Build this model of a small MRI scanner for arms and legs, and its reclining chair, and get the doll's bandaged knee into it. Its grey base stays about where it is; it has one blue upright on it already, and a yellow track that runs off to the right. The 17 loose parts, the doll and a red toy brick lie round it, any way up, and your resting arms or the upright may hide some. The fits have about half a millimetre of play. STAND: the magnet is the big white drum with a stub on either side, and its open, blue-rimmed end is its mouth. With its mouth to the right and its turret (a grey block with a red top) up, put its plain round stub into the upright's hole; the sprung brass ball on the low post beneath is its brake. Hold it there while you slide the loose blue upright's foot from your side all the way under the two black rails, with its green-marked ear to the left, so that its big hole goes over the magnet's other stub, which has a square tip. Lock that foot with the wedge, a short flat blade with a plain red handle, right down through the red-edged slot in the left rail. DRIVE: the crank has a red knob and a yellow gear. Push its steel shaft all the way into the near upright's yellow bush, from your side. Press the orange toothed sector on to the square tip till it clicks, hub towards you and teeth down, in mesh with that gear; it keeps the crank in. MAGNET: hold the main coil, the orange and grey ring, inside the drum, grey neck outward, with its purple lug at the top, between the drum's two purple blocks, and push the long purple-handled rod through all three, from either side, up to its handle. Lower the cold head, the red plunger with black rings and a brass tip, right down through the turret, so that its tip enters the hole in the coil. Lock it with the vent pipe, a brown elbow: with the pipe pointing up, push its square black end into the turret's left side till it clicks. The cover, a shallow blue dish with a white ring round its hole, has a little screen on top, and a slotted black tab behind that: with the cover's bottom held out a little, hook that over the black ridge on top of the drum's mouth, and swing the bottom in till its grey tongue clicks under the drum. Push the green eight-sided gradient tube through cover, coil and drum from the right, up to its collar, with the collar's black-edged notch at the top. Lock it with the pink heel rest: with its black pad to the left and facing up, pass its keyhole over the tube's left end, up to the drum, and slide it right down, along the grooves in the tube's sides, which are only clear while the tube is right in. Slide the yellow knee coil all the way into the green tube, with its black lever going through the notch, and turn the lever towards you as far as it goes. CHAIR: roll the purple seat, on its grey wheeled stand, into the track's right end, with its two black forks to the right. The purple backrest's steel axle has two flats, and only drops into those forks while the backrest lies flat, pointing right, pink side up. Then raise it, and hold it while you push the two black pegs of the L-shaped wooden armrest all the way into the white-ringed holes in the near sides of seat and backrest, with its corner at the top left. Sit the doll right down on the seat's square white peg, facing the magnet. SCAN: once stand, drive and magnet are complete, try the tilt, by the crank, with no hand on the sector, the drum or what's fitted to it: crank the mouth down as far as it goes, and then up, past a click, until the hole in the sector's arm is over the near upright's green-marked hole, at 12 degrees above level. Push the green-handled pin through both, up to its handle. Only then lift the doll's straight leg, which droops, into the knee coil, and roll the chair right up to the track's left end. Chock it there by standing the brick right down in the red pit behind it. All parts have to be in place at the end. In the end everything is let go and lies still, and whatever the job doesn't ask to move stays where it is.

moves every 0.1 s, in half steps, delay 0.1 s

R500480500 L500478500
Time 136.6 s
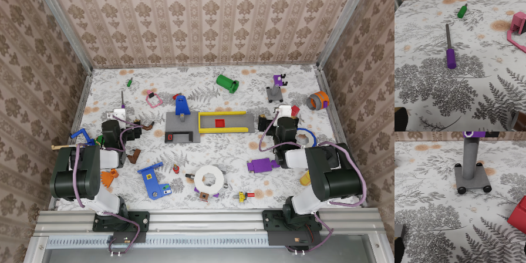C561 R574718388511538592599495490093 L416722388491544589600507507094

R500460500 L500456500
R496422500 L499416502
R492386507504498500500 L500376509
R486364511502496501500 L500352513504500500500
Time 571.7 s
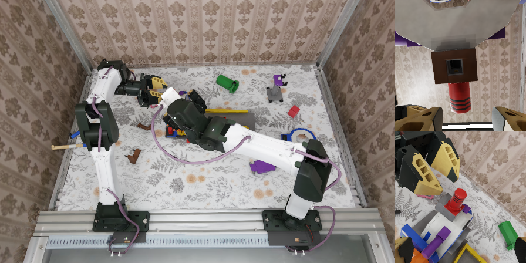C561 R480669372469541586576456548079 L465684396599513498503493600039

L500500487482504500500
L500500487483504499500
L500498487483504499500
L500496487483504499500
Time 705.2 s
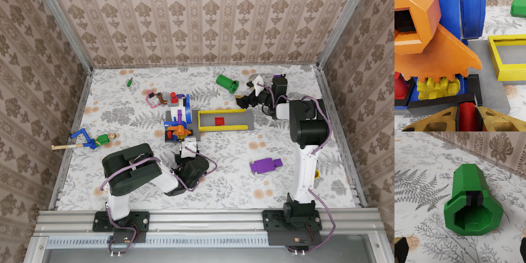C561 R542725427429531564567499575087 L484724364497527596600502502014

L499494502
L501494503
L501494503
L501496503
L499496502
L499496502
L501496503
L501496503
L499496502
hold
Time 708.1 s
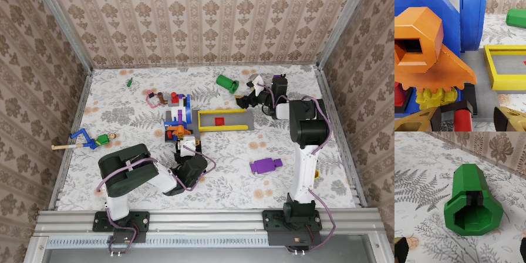C561 R542725427429531564567499575087 L484721364500525597600497501042

L496498467
L495496469
L491498473
L487500476501494503500
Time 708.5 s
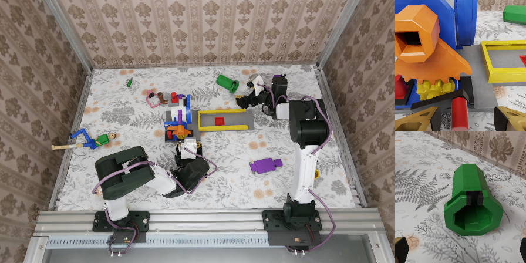C561 R542725427429531564567499575087 L485721361501526596600498500042

L488500474501494503500
L490498475
L490498475501494503500
L489498477501494503500
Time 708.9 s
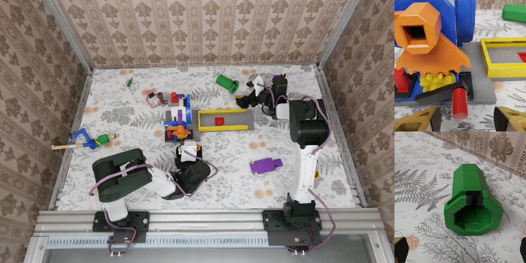C561 R542725427429531564567499575087 L485720358501527596600499500042

L488498483501494503500
L487500490504494502500
L488500492504494502500
L490500493504494502500
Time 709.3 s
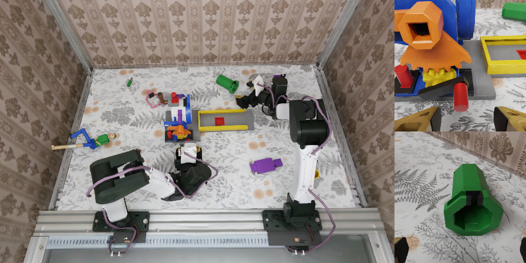C561 R542725427429531564567499575087 L485720356500527596600499500042

L492500494504496502500
L492500494
L494500495
L495500496
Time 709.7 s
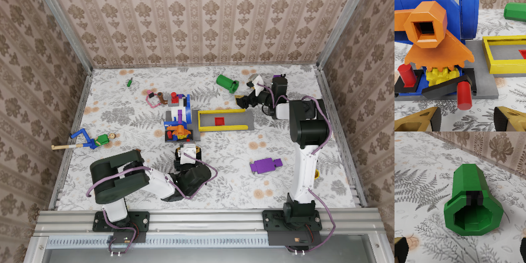C561 R542725427429531564567499575087 L484720356499527596600500501042

hold
hold
hold
hold
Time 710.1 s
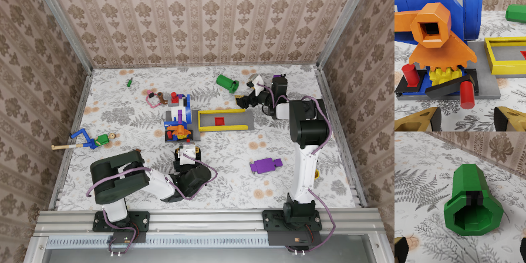C561 R542725427429531564567499575087 L484720355498526597600500502042

hold
R484506510
R465510519500498500500
R459514529
R456522537
R471534528
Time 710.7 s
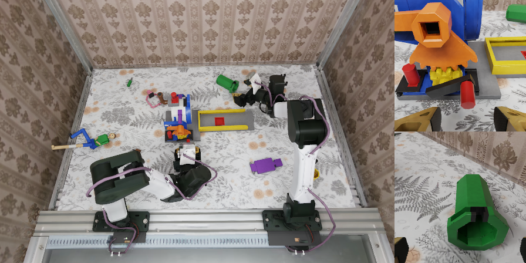C561 R538723429428529563565497576087 L484720355498526597600500502042

R484542525491504500500
R488540525491506500500
R485536526494506499500
R483536521492506498500
